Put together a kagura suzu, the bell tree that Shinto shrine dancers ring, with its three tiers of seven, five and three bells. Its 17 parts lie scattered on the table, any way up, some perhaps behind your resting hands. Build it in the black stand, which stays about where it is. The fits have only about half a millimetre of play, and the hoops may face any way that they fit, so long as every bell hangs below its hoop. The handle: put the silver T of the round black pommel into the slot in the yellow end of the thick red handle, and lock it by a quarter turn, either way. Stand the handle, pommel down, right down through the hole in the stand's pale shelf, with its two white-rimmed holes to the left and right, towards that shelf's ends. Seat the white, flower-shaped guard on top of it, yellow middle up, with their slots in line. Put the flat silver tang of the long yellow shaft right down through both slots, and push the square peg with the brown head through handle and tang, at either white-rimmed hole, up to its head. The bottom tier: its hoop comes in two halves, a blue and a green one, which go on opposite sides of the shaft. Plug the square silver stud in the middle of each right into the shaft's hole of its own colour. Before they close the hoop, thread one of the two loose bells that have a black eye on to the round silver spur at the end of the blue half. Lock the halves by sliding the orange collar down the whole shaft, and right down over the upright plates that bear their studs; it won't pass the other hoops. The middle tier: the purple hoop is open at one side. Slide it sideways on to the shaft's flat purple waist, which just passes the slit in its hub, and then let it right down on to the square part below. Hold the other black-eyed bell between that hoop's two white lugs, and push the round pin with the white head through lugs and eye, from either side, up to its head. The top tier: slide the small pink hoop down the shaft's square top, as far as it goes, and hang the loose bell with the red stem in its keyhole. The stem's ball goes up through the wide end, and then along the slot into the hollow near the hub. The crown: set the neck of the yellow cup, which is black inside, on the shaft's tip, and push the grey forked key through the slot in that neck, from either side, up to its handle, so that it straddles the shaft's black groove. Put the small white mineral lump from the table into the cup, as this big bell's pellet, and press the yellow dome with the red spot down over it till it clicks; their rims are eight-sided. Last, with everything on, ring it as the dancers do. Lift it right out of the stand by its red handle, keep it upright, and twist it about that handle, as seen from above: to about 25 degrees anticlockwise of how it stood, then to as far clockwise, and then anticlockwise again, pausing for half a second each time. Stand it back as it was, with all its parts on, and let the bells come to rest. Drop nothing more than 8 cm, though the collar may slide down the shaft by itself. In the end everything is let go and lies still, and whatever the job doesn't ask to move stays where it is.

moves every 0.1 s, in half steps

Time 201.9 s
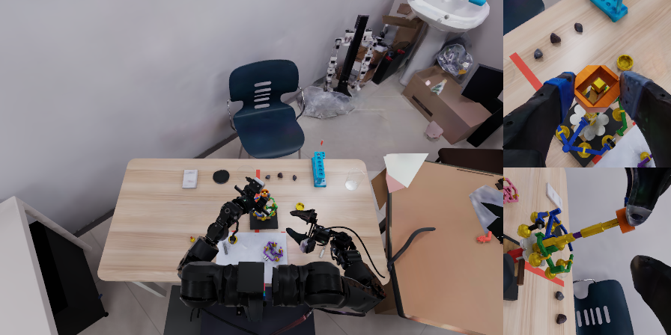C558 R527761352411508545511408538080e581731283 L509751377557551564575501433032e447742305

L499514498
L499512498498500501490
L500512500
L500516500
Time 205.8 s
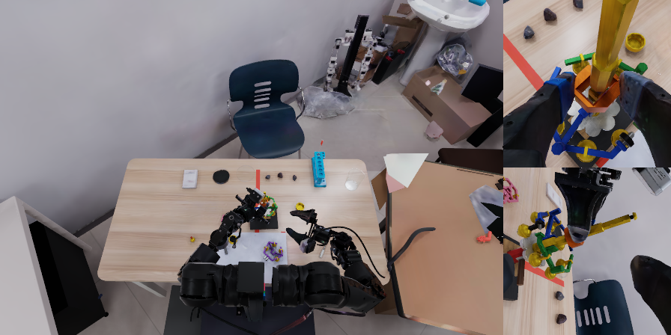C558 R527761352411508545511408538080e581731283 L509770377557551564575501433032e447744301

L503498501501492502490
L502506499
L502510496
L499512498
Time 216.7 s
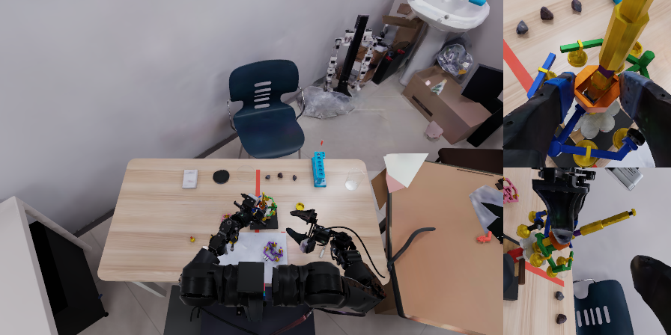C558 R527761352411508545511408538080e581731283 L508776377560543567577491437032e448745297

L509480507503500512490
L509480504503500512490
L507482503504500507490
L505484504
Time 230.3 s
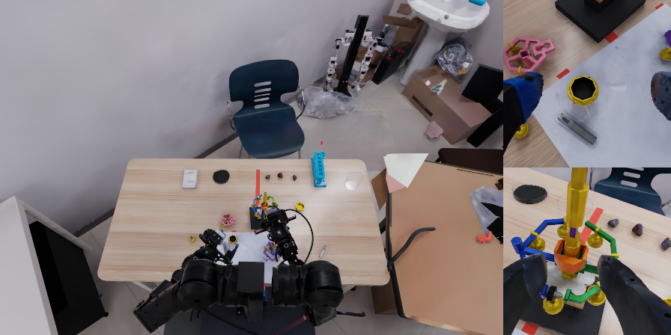C558 R510768371473532591594488532032e547748275 L474785344555551566577500436080e423728271

R484504524479528520500
R487506524488518514500e487506533
R487510522495508508500e510504536
R497510514
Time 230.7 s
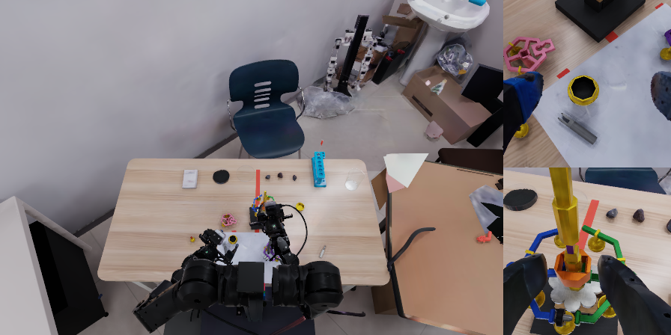C558 R508769375481537591598499521032e543749279 L473785344555551566577500436080e423728271

R495508510
R497508511
R496512512e517500525
R496510512e521498527
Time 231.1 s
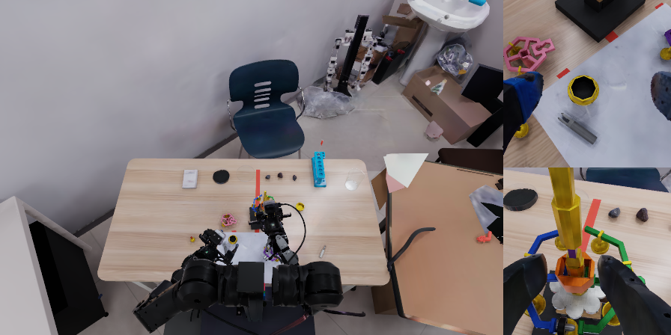C558 R507771377481537591598499521032e544749282 L473785344555551566577500436080e423728271

R498508513
R497508511
R499506505
R497502502
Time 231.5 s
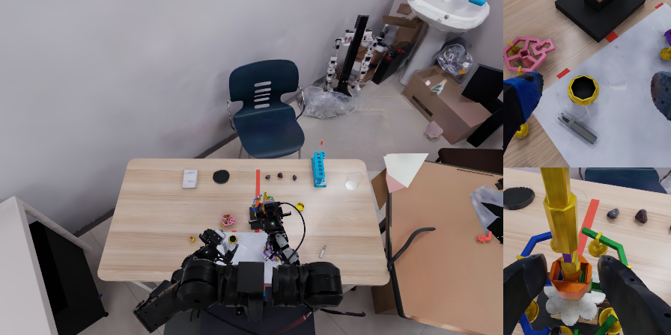C558 R507773379481537591598498522032e545749285 L473785344555551566577500436080e423728271

hold
hold
R498500501500500500484
R498500501500500500484
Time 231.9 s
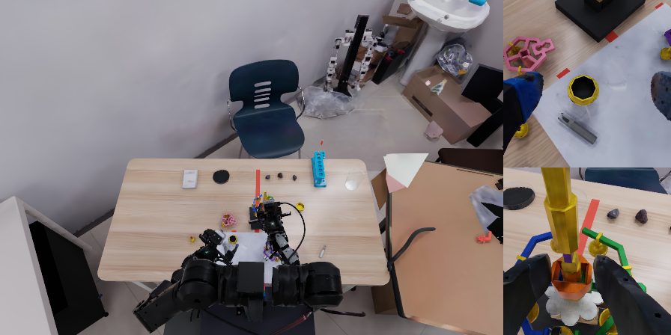C558 R507773379481537591598498522022e545749285 L473785344555551566577500436080e423728271

R497506499500500500490
R496512500
R496510500e513498513
R496508498497500502500e517498513
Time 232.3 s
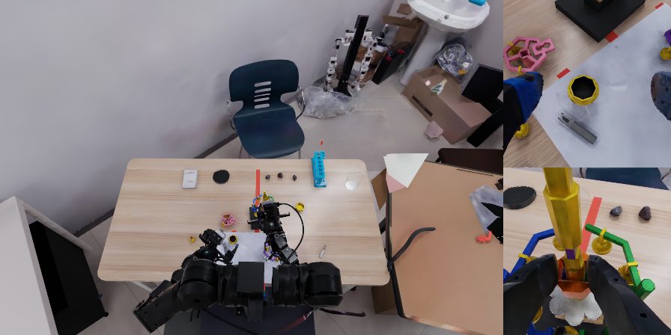C558 R506774379481538591598499521017e545749286 L473785344555551566577500436080e423728271

R500508496
R502508496
R502508496
R502506496
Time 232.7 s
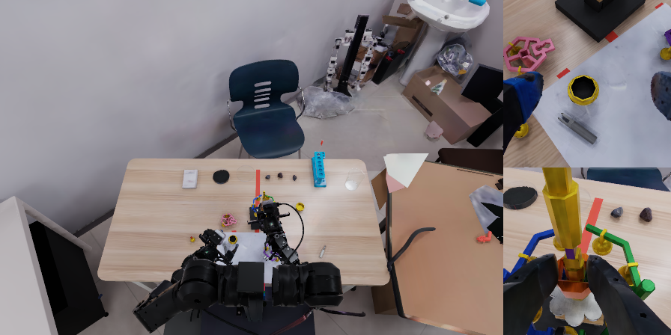C558 R506774379480537591598499522017e547749286 L473785344555551566577500436080e423728271

R502506496
R501506497
R501504497
R502504499
R502504499
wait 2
R500496500500500500513
R498490501500500500513
R498490501500500500509
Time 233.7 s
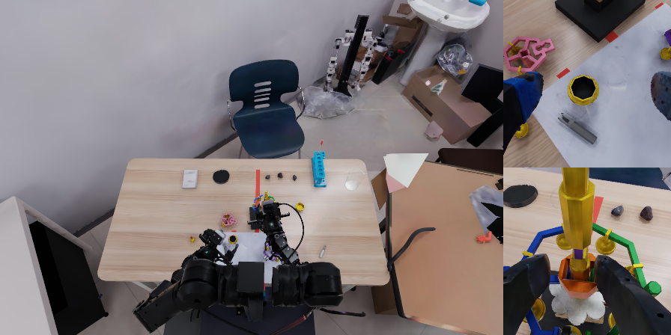C558 R506774378480538590598499522028e547749286 L473785344555551566577500436080e423728271

R501494502
R507480480
R511462456
R511466452498500501500
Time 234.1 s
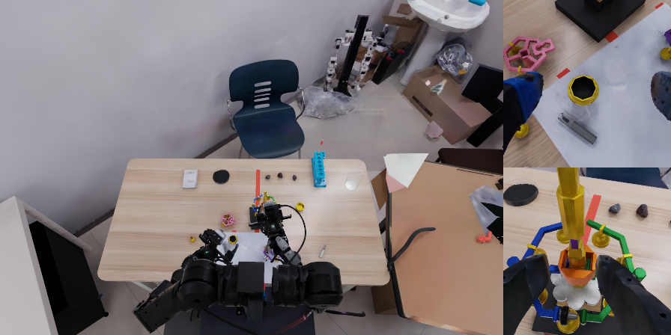C558 R507771374480539590598499522030e550748283 L473785344555551566577500436080e423728271

R509484457493500500500
R521502453482502497500
R528510441472504496500
R523506456479502496500
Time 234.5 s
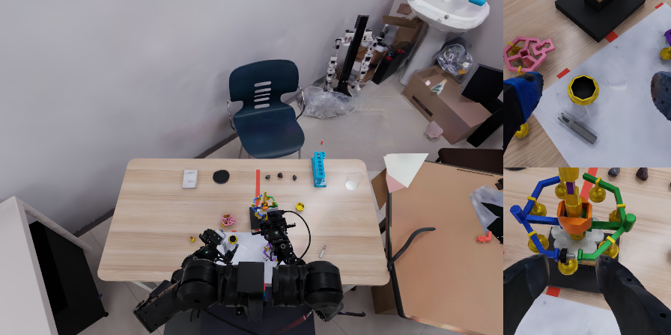C558 R511773364482554582598500521030e554747278 L473785344555551566577500436080e423728271

R512498477492502498500
R508498486495502499500e494498483
R507498489e491500482
R506496494498502501500
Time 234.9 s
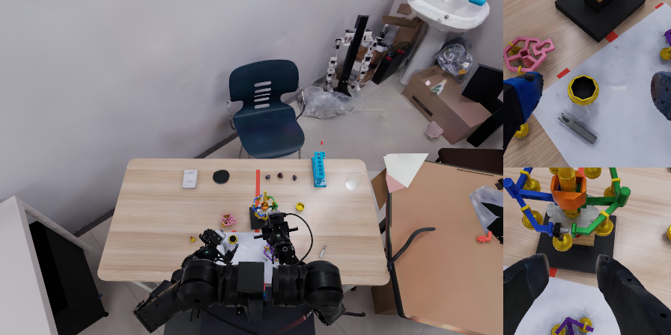C558 R513775360484559579598499521030e554746275 L473785344555551566577500436080e423728271

R508500479488502500500
R517508462480502498500
R524512451475502497500
R532520441468504493500
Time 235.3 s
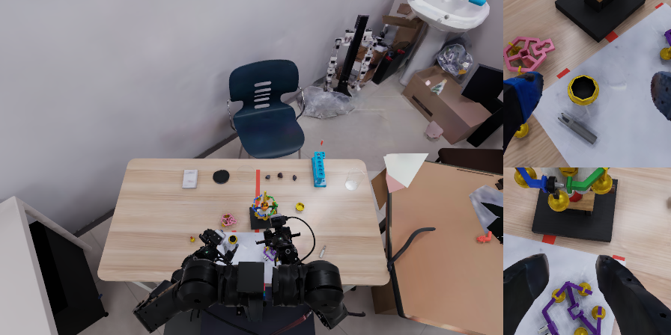C558 R516778351486572568598501520030e556745272 L473785344555551566577500436080e423728271

R522508463481504495500e495496480
R521508464481504495500e491498477
R524516451474506495500
R516508465482504497500
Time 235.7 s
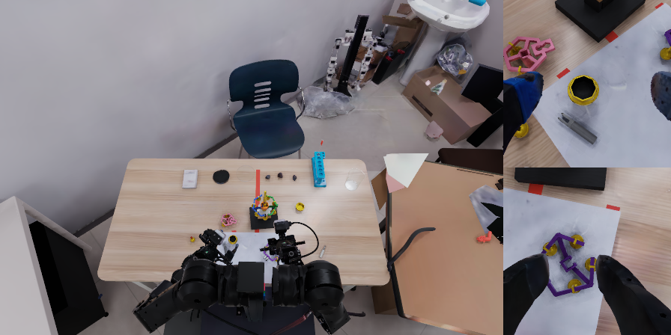C558 R520783342490584553598501518030e556745269 L473785344555551566577500436080e423728271

R508500486493502500500
R509496495497502499500
R509498495498502497500
R507496496499502498500
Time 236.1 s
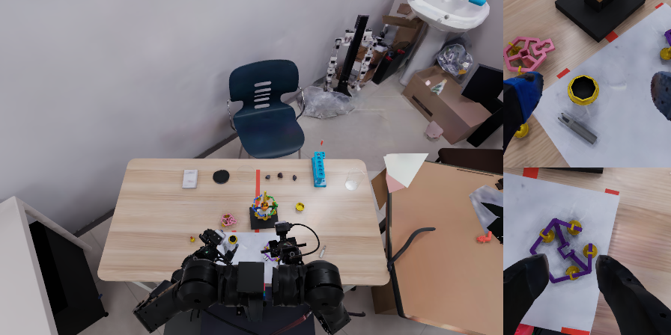C558 R521783340491586549598500518030e556744268 L473785344555551566577500436080e423728271

R513506478489502497500
R520514463480502493500
R517510474485504495500e494500490
R513508483489504497500e489500490
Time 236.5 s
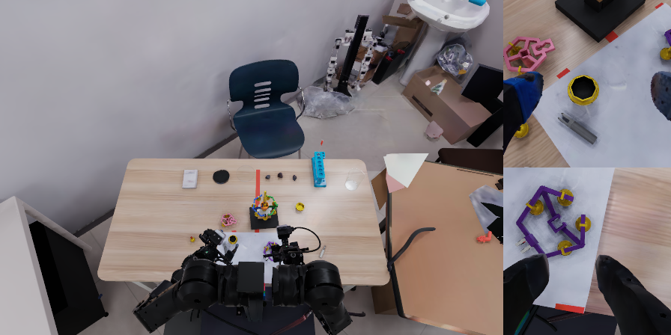C558 R524787334495592539599499517030e557744267 L473785344555551566577500436080e423728271

R510512482489504497500
R508512481490502499500
R503510493
R499508503
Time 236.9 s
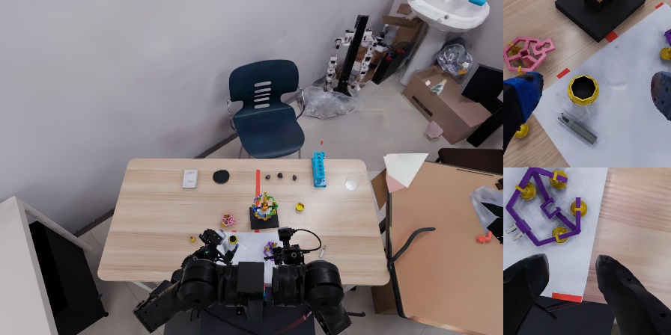C558 R526789331496594533599498516030e556744267 L473785344555551566577500436080e423728271

R499510505
R497510511
R497510511
R496512509
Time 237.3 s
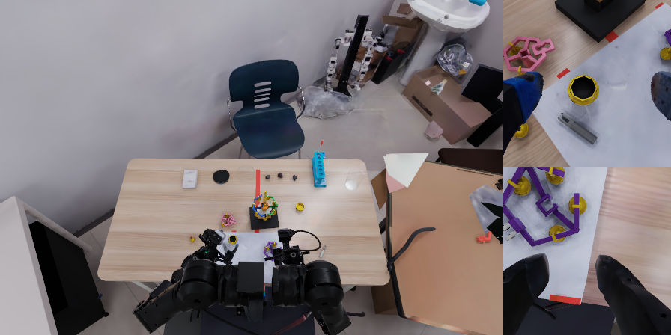C558 R526792331497595532599498516030e556744267 L473785344555551566577500436080e423728271

R496510512
R496508512
R496502512
R496498509
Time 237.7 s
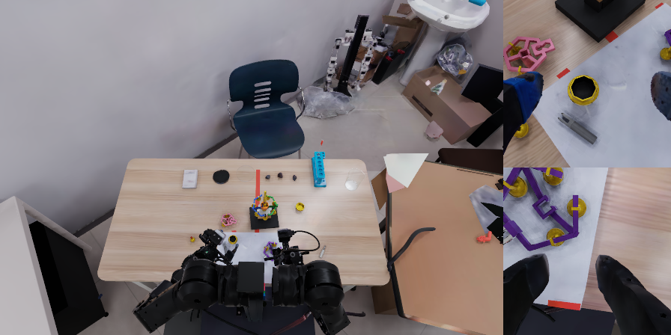C558 R526794331497595532599498516030e555744267 L473785344555551566577500436080e423728271

R496496509
R496494509
R496494509
R499496505
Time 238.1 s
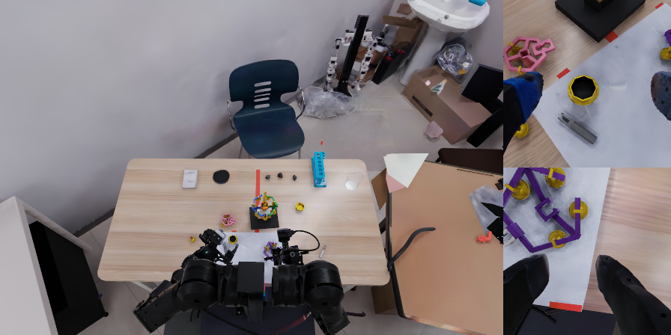C558 R525794332496594533599498516030e555744267 L473785344555551566577500436080e423728271

R500496504
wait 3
R500502500
R500504500
R500504500
R500506500503500501500
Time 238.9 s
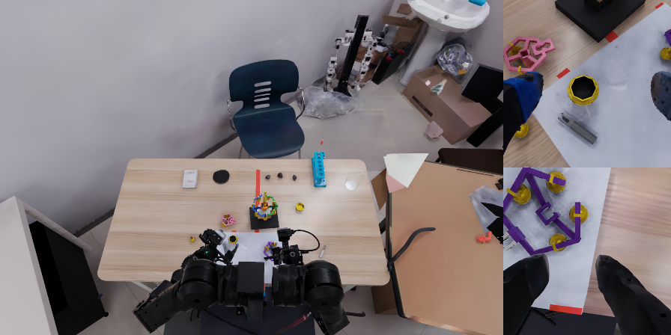C558 R525794333496594534599498516030e555744267 L473785344555551566577500436080e423728271

R500516500501502502500
R500526500499502503500
R499532503499502503500
R502532508502502503500
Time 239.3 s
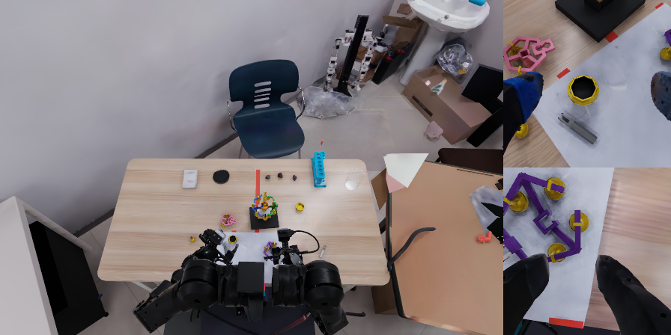C558 R525798334494593536599500515030e554745267 L473785344555551566577500436080e423728271

R502528508
R504516502
R499512503
R497514507
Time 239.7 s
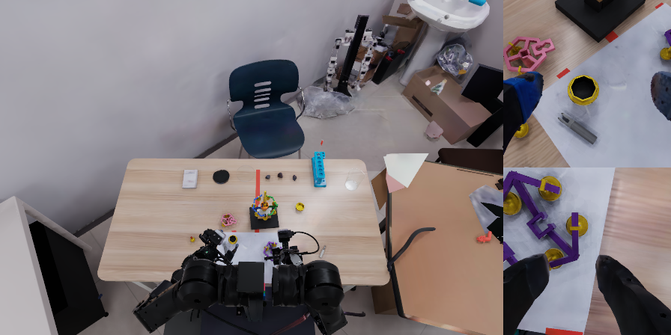C558 R525801334494593536599501514030e554745267 L473785344555551566577500436080e423728271

R499516505
R499516505
R499516505
R499512505
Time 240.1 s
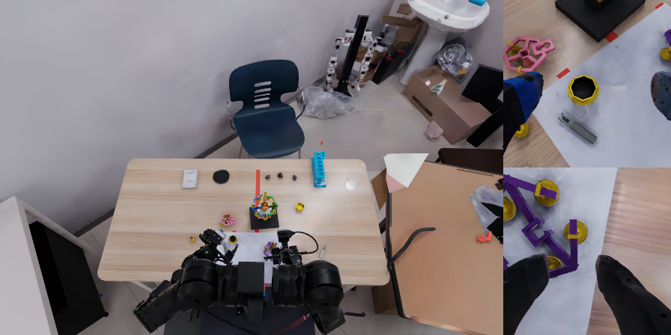C558 R525804335494593536599501514030e553745269 L473785344555551566577500436080e423728271

R498506501498500501470
R498502501500500500470
R500502500500500500483
hold
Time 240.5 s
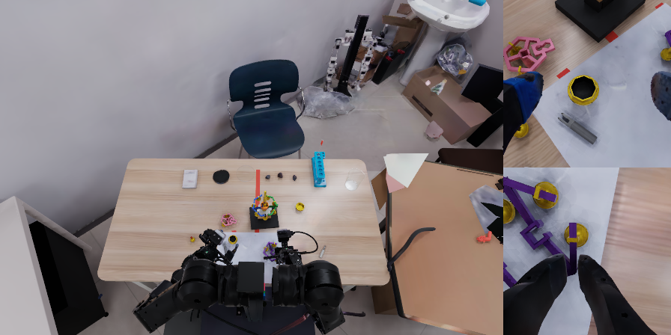C558 R525805336494593536599501514005e552746269 L473785344555551566577500436080e423728271

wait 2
R503486498 L508488514512502488500
R504468495 L517476529521502476500
R503454498 L519476535524500474500
R504450502 L521474534526500473500
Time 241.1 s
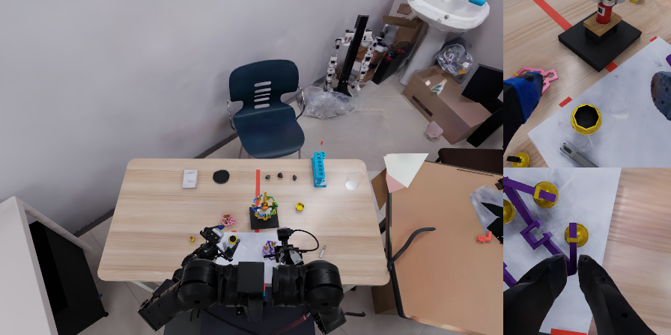C558 R524799335492593535599503514004e554745269 L476781349562533571576498435080e426732272

R498442513502490499496 L519478528522500475500
R493432527502480499496 L519480528521500476500
R493444532504482500496 L514486520515502482500
R493440539507478500496 L514486520516502484500
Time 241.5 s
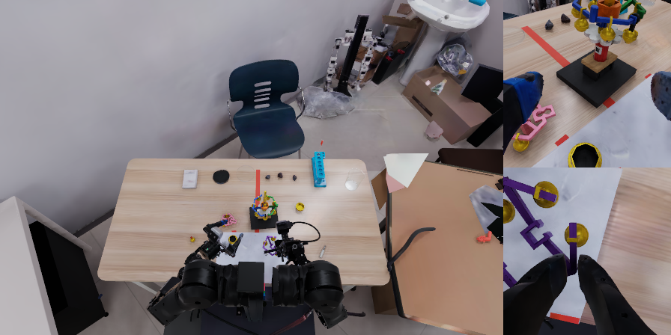C558 R524789338490594533597502524004e556746274 L479777353566514574575496434080e430736275

R493438535503472501496 L515480526518500480500
R498444539506478499496 L515484521513500483500
R500466528506488499496 L516482523516500481500
R501482513503494498496 L518476526523502477500
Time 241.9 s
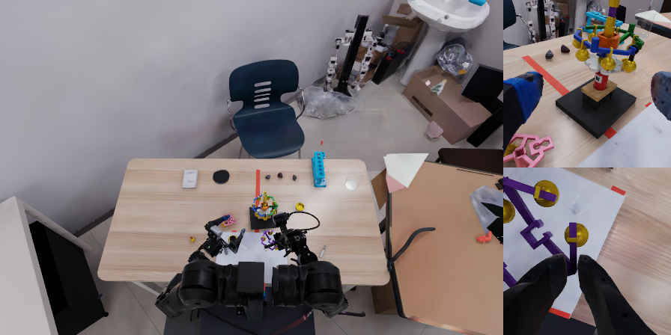C558 R522782343486594532593502537004e558746281 L482773358567495574574493433080e435740280

R501486509502494499496 L522474533524502474500
R501484509503494501496e524492521 L520476533522500475500
R495466522503482501496e531488547 L514486520514500485500
R492448537503470498496 L507498508504500495500
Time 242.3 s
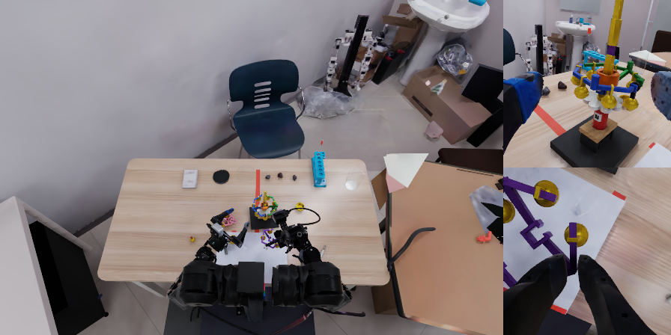C558 R521778345482594529589503545004e561744286 L485769362565477573573492432080e441744287

R487438552506462499496
R491442555506462499496 L502498503
R497454553504462495496 L502496503
R498462555504460495496e526454578 L502496503
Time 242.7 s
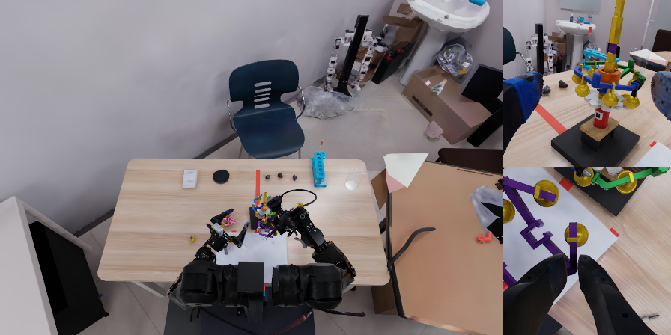C558 R517768353473593524573504568004e565740301 L485770362564477573573492432080e441744287

R500476539502472496496 L503498501
R505486527504488495496
R502494511502492499496 Le491496508
R500496504500494500496e522472517 Le491496508
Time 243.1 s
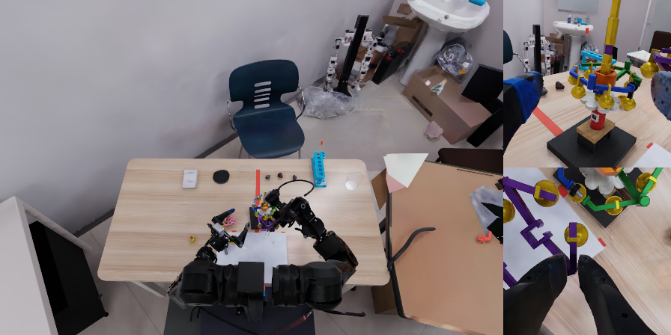C558 R517766358471593522565502576004e567735308 L486769362565476572572491431080e441744287

R498490515500486500496e523462531
R501486532502476496496
R497484542502474496496
R497488537501480497496
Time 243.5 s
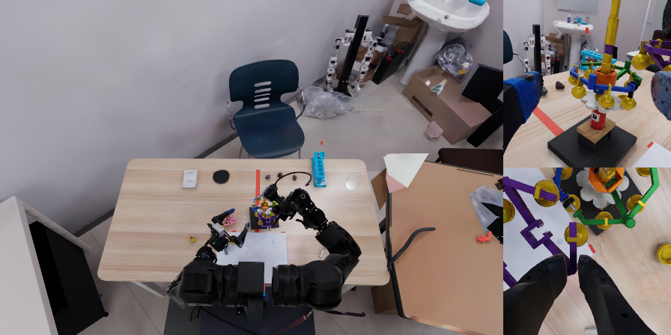C558 R516764363469594518553501585004e568730314 L486769362565476572572492432080e440744288

R491490528500484500496e502466534
R496494516500490500496e511464526
R503496517
R506498517
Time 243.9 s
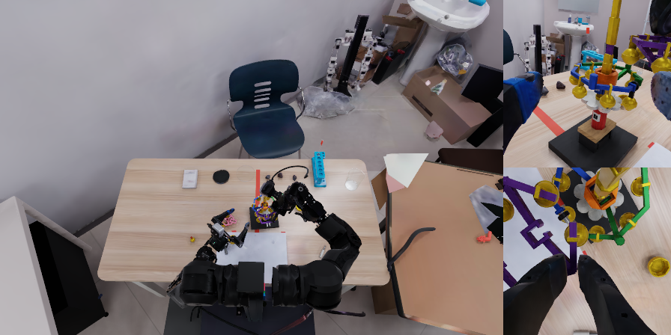C558 R515763366469594515548502588004e568725319 L486769362565476572573492432080e440744288

R499498517
R495498515e505474516
R493498516e508470516
R503498517
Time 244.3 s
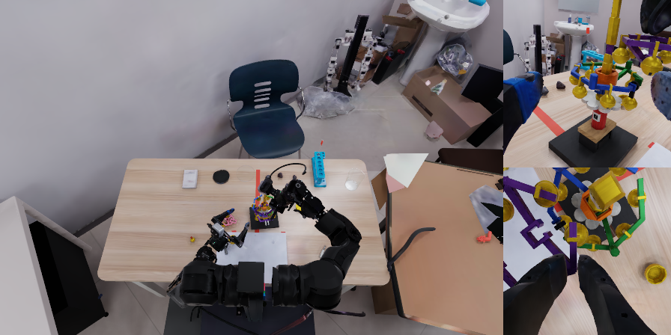C558 R514763369468594514546502589004e568722322 L486769362565476572573492432080e440744288

R509500511
R503498505
hold
hold
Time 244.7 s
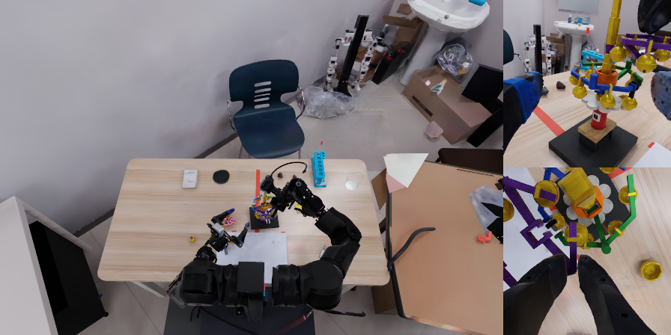C558 R515763370469594515547502588004e568721323 L486769362565476572573492432080e440744288

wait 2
R499498510
R498498520
R499498517
R495498515
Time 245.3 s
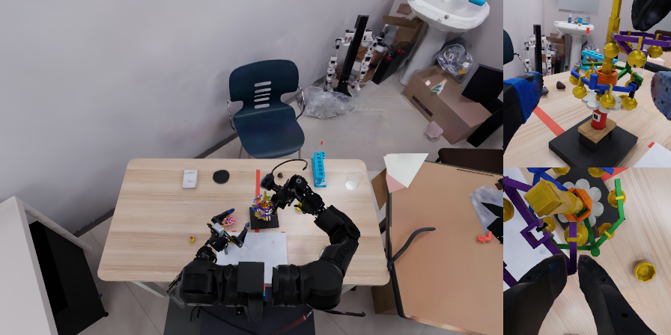C558 R515763373469594516548501588004e567720324 L486769362565476572573492432080e440744288

R497500514503500501496e500482512
R495500515e500480512
R499500514
R505500516
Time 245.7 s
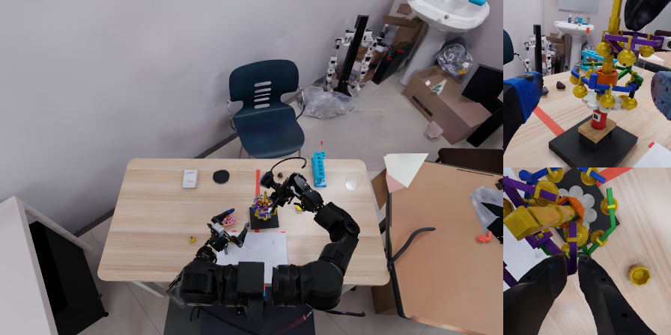C558 R515763376469594517548500588004e567718326 L486769362565476572573492432080e440744288

R499498517
R495498510
R496500505
Re500490504
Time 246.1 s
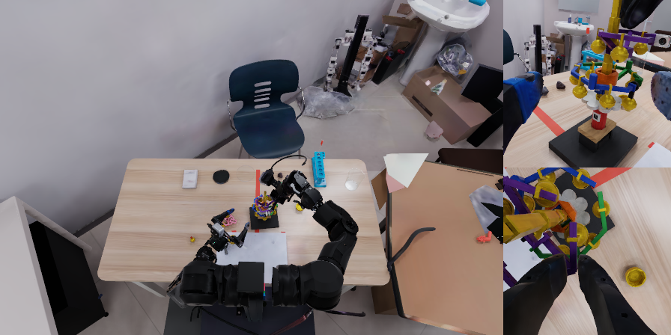C558 R514763377468593517548501588004e566717327 L486769362565476572573492432080e440744288

Re500492504
hold
hold
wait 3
R502498503500504500496
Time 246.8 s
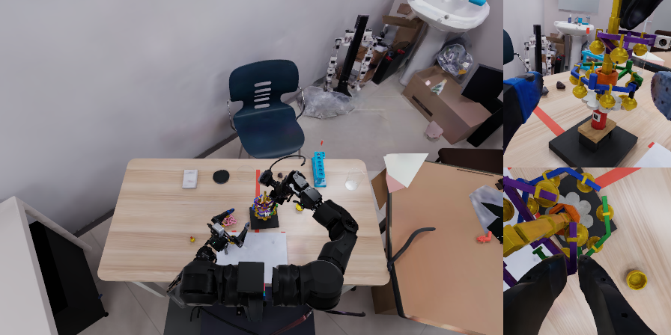C558 R514763377468593516547501588004e565717327 L486769362565476572573492432080e440744288

R501496506500506500496
R501496506
R502498503
hold
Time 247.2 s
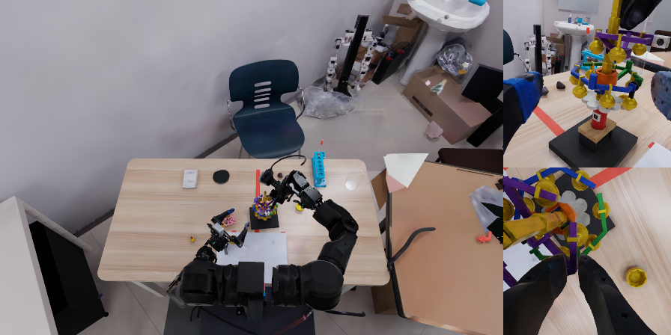C558 R514763378469594517550501587004e565716327 L486769362565476572573492432080e440744288

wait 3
R499498503
R497496502
R498498504
R496500505
R497500507
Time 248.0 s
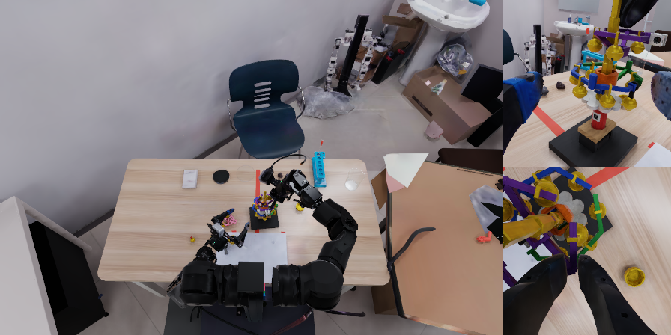C558 R515763379469594517551501586004e565716327 L486769362565476572573492432080e440744288

R497500507
R497502507
R497502507
R495500503
